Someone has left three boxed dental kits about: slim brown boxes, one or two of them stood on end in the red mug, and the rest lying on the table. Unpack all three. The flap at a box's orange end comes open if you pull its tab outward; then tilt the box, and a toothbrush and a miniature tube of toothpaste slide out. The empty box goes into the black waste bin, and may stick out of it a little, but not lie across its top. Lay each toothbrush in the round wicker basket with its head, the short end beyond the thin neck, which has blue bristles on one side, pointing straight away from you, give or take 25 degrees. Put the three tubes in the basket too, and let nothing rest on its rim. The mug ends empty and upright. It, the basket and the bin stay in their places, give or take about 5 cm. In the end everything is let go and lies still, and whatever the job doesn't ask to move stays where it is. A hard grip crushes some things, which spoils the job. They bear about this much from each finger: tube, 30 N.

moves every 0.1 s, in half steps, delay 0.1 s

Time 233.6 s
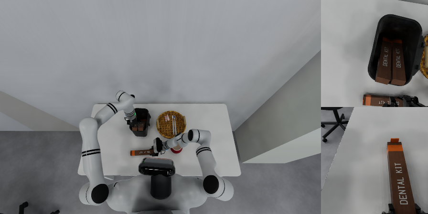C562 R471816321438579496493500600035e539700314 L450751348501600495599500516014e417660309

R498484498500500500492 L520472478500480500492
R502468498498502500492 L524468470500468502495
R511444513502506504492 L530468471500470500500
R519432516502510506490 L525474482502474500500
R526438522502514504490 L519480486502478502500
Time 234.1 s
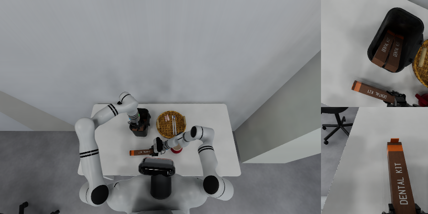C562 R471808320437577496494500600035e544695315 L457743341502600496591500541000e417653307

R534440525502518506490 L519484490500480502500
R540438523501522510490 L520488496500478500500e514500503
R550442524501524510490 L520490496500476500500e514502503
R540466519500518504490 L512494497500486502500
R540466517500518504490 L512496501500486502500
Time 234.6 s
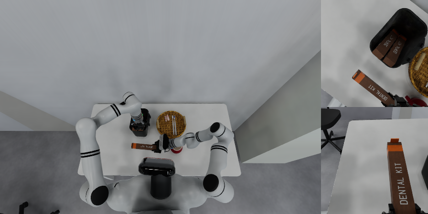C562 R478792324431572507508498600035e566689314 L463739339503600497581500559000e420651307

R537448515501520510490 L516496505500480500500
R548444516499524510490 L520496504498478500500
R543470514500516504490 L512498503498484502500
R539468511501516506490 L512500505500484502500
R539450513501520508490 L517500509500480500500
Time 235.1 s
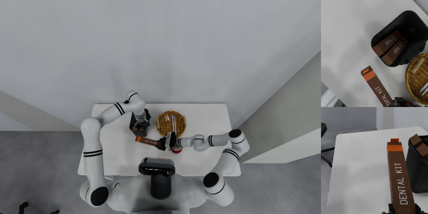C562 R485779327427566518522498598035e585690304 L466738340503600497570500571000e425651307

R545444512501522510490 L521500512500478500500
R539472509500514504490 L513502507500486502500
R533476507500514504490 L511504507498488502500
R527464510501514506490 L511502509498484500500
R528468504499514506490e529492461 L513504509500486500500
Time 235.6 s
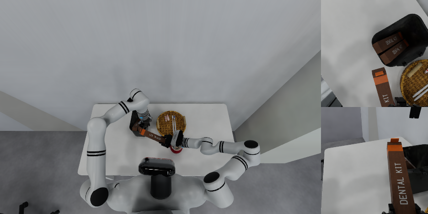C562 R492767330426560529535498594035e598691291 L470737343503600498558500582000e430652308

R529478506500512504490 L510504505500490500500
R521478506502506504490 L506502505500490502500
R514486505498506502490 L504502504500492502500
R510486505500506502490e509502483 L504502502e506514505
R508488501e510506479 L502502504498496500500e504514506
